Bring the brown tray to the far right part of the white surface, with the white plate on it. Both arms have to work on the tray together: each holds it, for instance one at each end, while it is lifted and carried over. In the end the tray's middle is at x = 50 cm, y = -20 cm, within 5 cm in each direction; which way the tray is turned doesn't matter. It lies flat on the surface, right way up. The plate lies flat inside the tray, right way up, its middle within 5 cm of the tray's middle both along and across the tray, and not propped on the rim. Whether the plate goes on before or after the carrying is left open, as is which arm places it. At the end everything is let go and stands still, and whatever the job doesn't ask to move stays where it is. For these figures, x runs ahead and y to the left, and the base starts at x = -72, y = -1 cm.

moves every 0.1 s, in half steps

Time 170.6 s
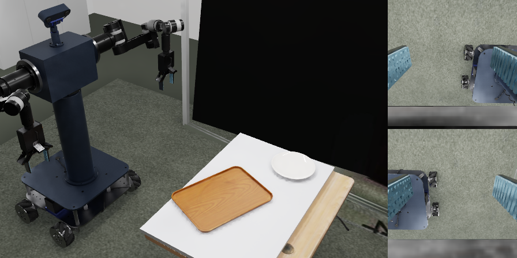C535 R336799610498600501443500418086 L463800787498600500445499417086 E500530

B505499500
B510498500
B514498500
B518497500
B519496500
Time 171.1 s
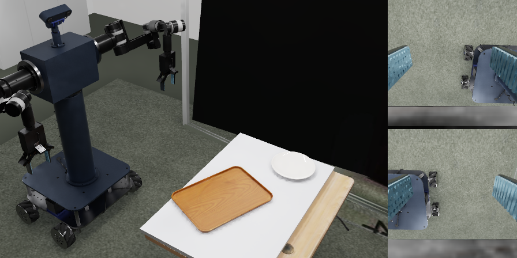C535 R338799608498600501443500418086 L465800785498600500445499417085 E500530

B519496500
B519496500
B519496500
B519496500
B519496500
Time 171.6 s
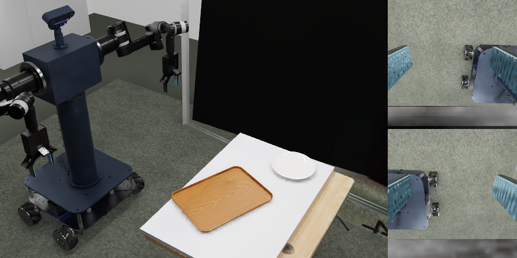C535 R342799603498600501443500418086 L470800780498600500445499417085 E500530

B519496500
B519496500
B519496500
B519496500
B519496500
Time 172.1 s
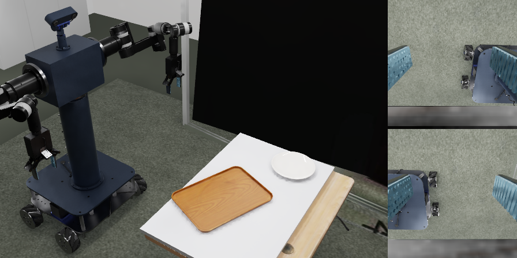C535 R347799599498600501443500418086 L474800776498600500445499417085 E500530

B519496500
B519496500
B519496500
B519496500
B519496500
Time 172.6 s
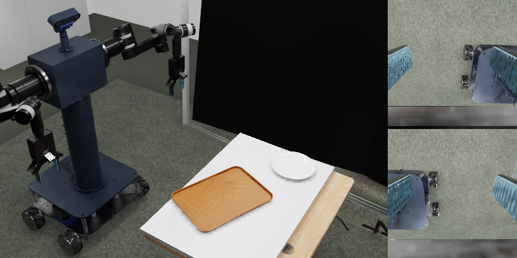C535 R351799595498600501443500418086 L478800772498600500445499417085 E500530

B519496500
B519496500
B519496500
B519496500
B519496500
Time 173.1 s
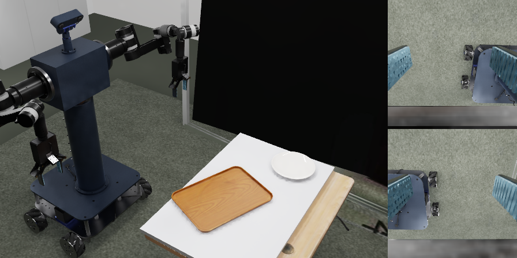C535 R355799590498600501443500418086 L483800767498600500445499417085 E500530

B519496500
B519496500
B519496500
B519496500
B519496500
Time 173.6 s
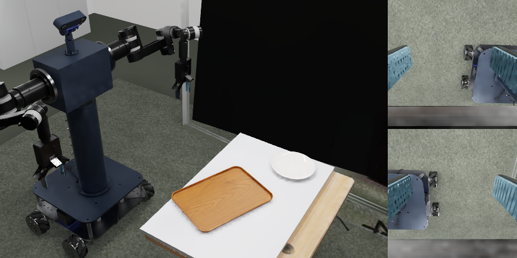C535 R359799586498600501443500418086 L487800763498600500445499417085 E500530

B519496500
B519496500
B519496500
B519496500
B519496500
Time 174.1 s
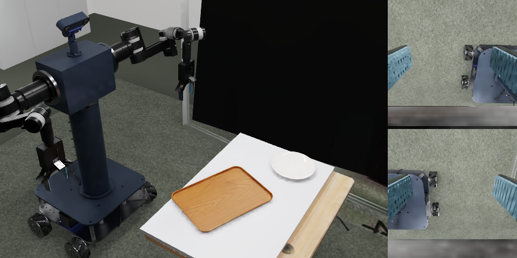C535 R364799582498600501443500418086 L491800758498600500445499417085 E500530

B519496500
B519496500
B519495500
B519495500
B519496500
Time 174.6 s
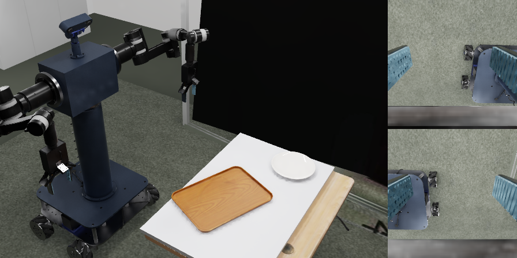C535 R368799578498600501443500418086 L495800754498600500445499417085 E500530

B519496500
B519496500
B519496500
B519496500
B519496500
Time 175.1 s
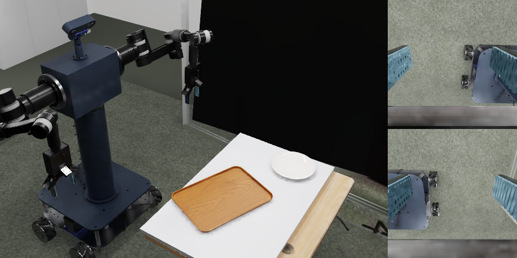C535 R372799573498600501443500418086 L500800750498600500445499417085 E500530

B519496500
B519496500
B519496500
B519496500
B519496500
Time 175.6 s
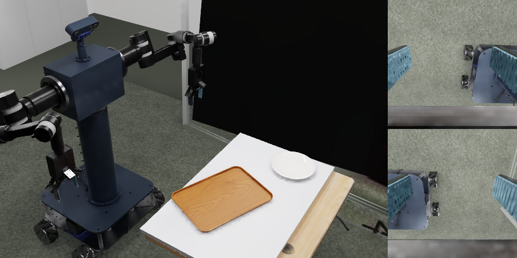C535 R376799569498600501443500418086 L504800746498600500445499417085 E500530

B519496500
B518496500
B518496500
B518496500
B519496500
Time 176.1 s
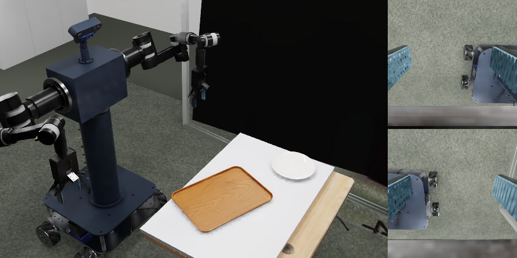C535 R381799564498600501443500418086 L508800741498600500445499417085 E500530

B519496500
B519496500
B519496500
B519496500
B519496500
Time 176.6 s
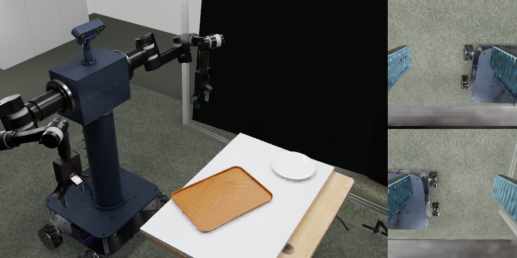C535 R385799560498600501443500418086 L512800737498600500445499417085 E500530

B519496500
B519496500
B519496501
B519496501
B519496500
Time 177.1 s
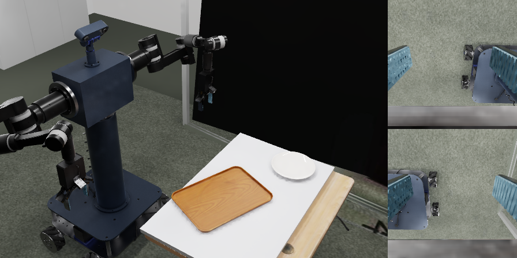C535 R389799555498600501443500418086 L517800732498600500445499417085 E500530

B519496500
B519496500
B519496500
B519496500
B519496500
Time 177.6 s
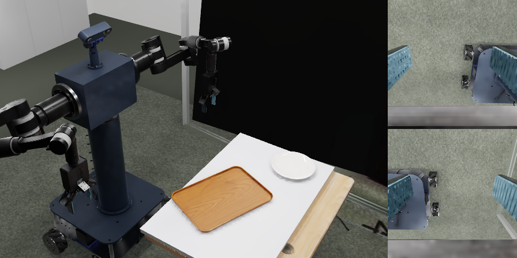C535 R394799551498600501443500418086 L521800728498600500445499417085 E500530

B519496500
B519496500
B519496500
B519496500
B519496500
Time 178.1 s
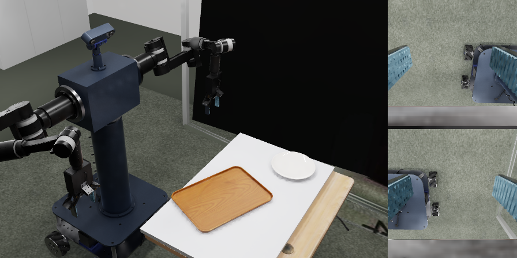C535 R398799547498600501443500418086 L525800724498600500445499417085 E500530

B519496500
B519496500
B519496500
B519496500
B519496500
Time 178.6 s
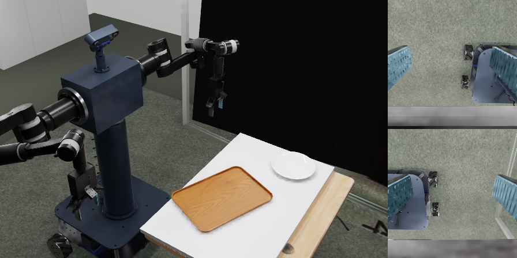C535 R402799542498600501443500418086 L530800719498600500445499417085 E500530

B519496500
B519496500
B519496500
B519496500
B519496500
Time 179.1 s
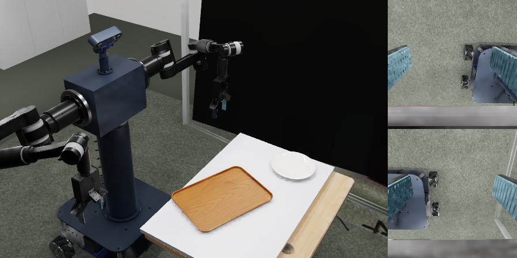C535 R406799538498600501443500418086 L534800715498600500445499417085 E500530

B519495500
B519495500
B519496500
B519496500
B519496500
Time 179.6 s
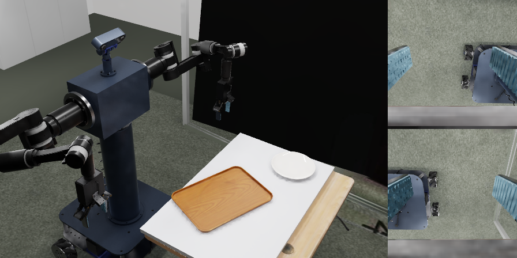C535 R411799533498600501443500418086 L538800710498600500445499417085 E500530

B519496500
B519496500
B519496500
B519496500
B519496500
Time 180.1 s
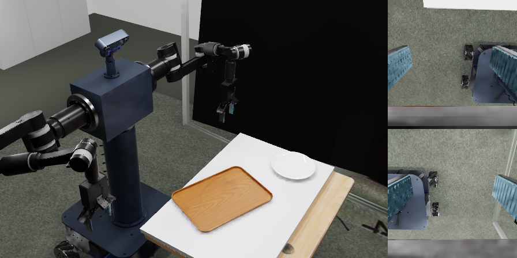C535 R414799530498600501443500418086 L542800706498600500445499417085 E500530

B519496500
B519496500
B519496500
B519496500
B519496500
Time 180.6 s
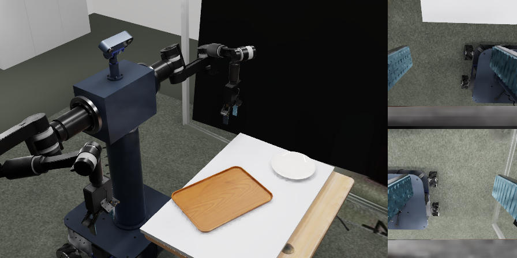C535 R419799525498600501443500418086 L546800702498600500445499417085 E500530

B519496500
B519496500
B519496500
B519496500
B518496500
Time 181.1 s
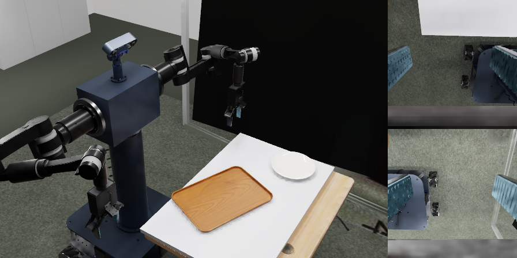C535 R423799521498600501443500418086 L550800698498600500445499417085 E500530

B518496500
B519496500
B519496500
B519496500
B519496500
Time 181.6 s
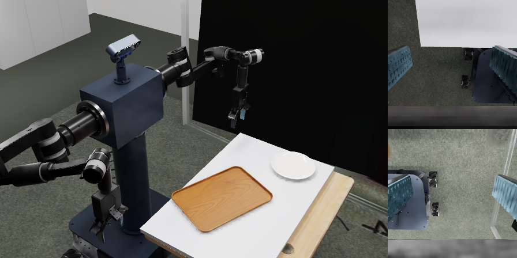C535 R428799516498600501443500418086 L555800693498600500445499417085 E500530

B519496500
B514497500
B509497500
hold
hold
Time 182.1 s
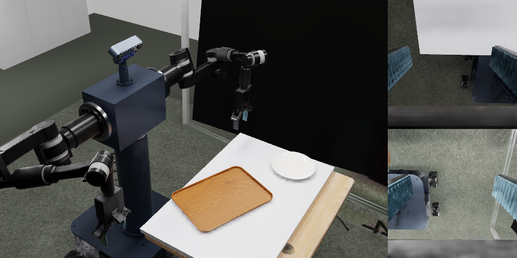C535 R430799513498600501443500418086 L558800690498600500445499417085 E500530

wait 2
L516504491491492501460
L530506483482484503460
L555512470468470503460
L574516459457460506470
L588518454450454506490
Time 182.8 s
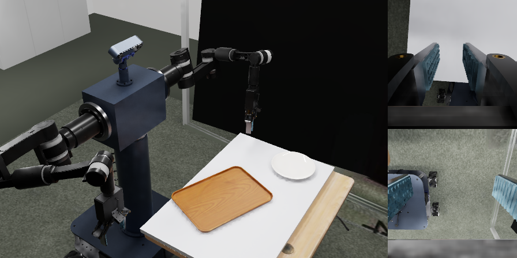C535 R430799513498600501443500418086 L571802682498596473466474410028 E500530

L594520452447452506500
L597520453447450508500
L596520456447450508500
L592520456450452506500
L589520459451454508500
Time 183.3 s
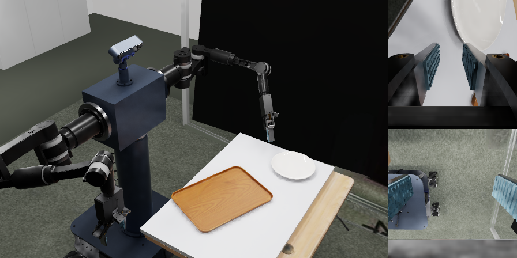C535 R430799513498600501443500418086 L595807669514573433506432427027 E500530

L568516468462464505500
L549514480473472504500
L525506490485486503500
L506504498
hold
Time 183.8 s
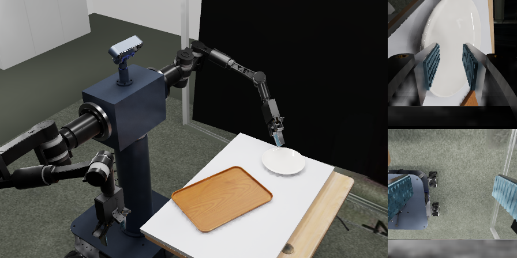C535 R430799513498600501443500418086 L604809665524561424518421442027 E500530

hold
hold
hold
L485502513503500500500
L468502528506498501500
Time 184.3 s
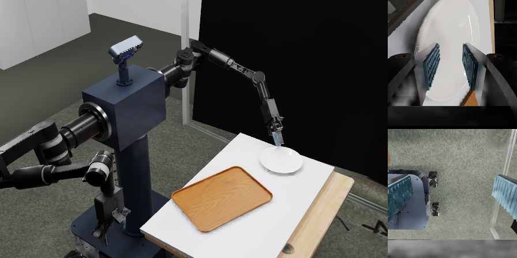C535 R430799513498600501443500418086 L602809666524562425519421441027 E500530

L453506544507498503500
L441508555510498503500
L465524527507498503500
L495540496
L504532478
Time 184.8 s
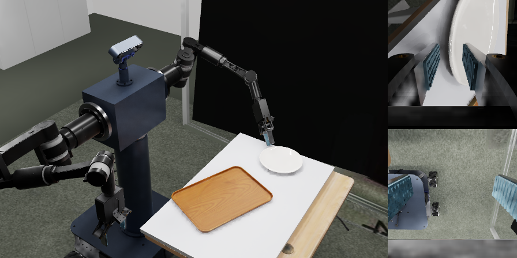C535 R431799513498600501444500417086 L594815673524566429521425437027 E500530

L506518474
L508510473
L508506473
L503504483500500500472
L501500494500500500472
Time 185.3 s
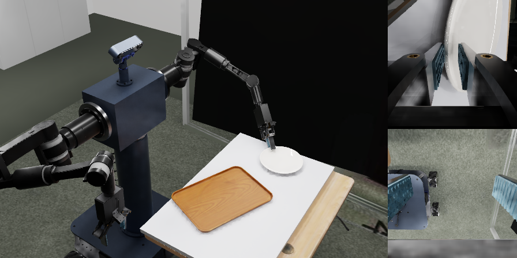C535 R430799513498600501443500418086 L595817667523566429521425438017 E500530

L500500500500500500483
L500500500500500500491
L500500500500500500491
L500500500500500500491
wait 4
L500480500
L500462500
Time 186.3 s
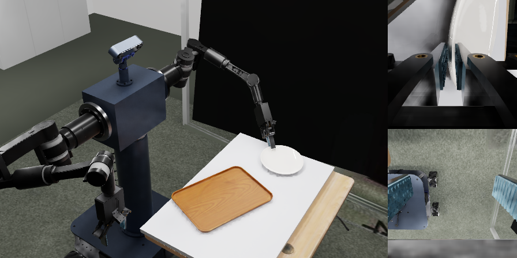C535 R430799513498600501443500418086 L595814667524566428522425438008 E500530

L503434500
L501418502499500498492
L492414489500504497494
L481418477502508499495
L451450444499518498495
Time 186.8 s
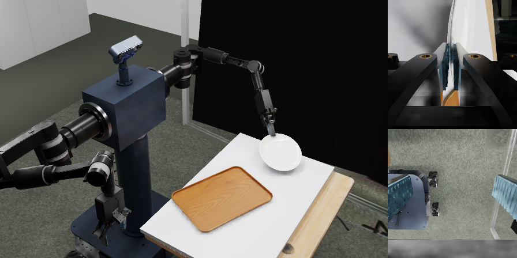C535 R431799513498600501444500417086 L593797666522567429520425436004 E500530

L425482418499524498495
L408498406498528501495
L409500403497528500495
L409502403499528498495
L407502404500530500495
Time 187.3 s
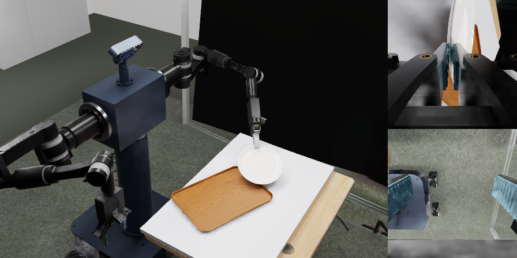C535 R431799513498600501444500417086 L569795640503566425502425434004 E500530

L407502404498530501495
L407500404498530501495
L407502404500530500495
L407502404499528498495
L413500412497526500495
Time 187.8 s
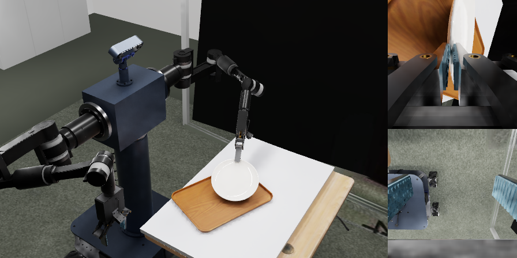C535 R430799513498600501443500418086 L546795615483565426485424437004 E500530

L420500419498524501495
L449514446500516500495
L470528472500510500495
L490520490
L498506497
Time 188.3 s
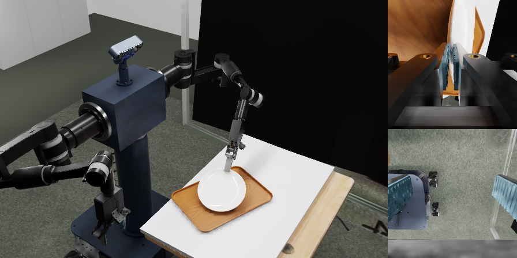C535 R430799513498600501443500418086 L536799605475565428479424439004 E500530

hold
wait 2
L503512508
L507526517
L506534515
L504534509
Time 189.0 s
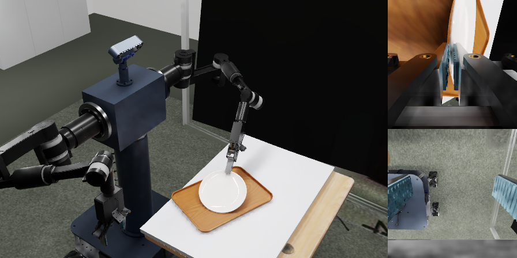C535 R430799513498600501443500418086 L537804607475564427479423440004 E500530

L502534506
L501534504
L501534504
L501534504
L501532504
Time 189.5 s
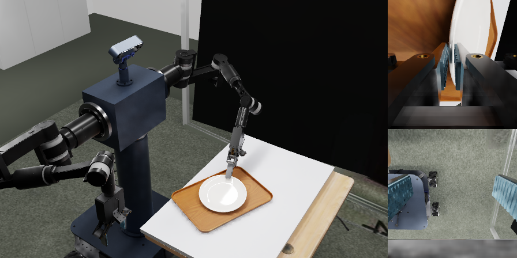C535 R431799513498600501444500417086 L538812608475564427479423440007 E500530

L501530504
L500518503500498500520
L498506501500498500520
L498502501500500500518
L500502500500500500506
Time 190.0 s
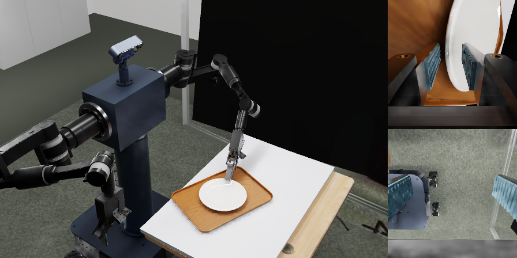C535 R431799513498600501444500417086 L538815609476564427479423439026 E500530

hold
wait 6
R516502513499502498460 L503490515
R531504527498506497460 L508480529
R558508550495510493460 L514462534
R578510567496512491480 L516450536
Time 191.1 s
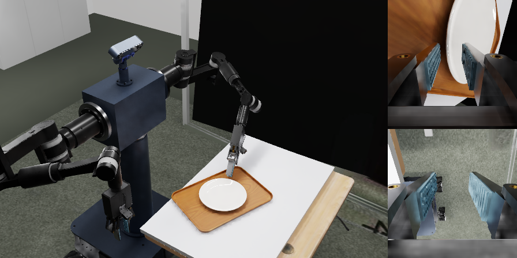C535 R437800518501600499438500422039 L539811613475564427479423439026 E500530

R592512580496514491500 L535460522513514483511
R598514585493516490507 L553476509526526467511
R600516589493514490500 L559488497530534456509
R600514589495514489500 L560498492532536455500
R600514589495514489500 L559500490533534457500
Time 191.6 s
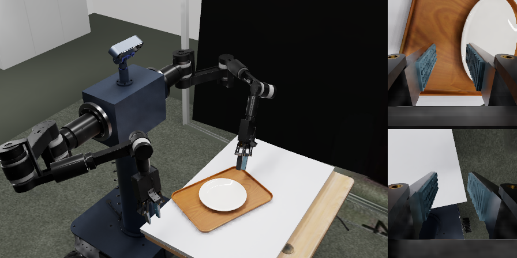C535 R465804542511599493425503434036 L553806616484586451443451434036 E500530

R600514589493514490500 L559502490531534458500
R596514586493514490500 L555502491530534459500
R591514583493512490500 L550502491528530463500
R570510563495510493500 L539500492522522472500
R552508549497506495500 L528500495517516478500
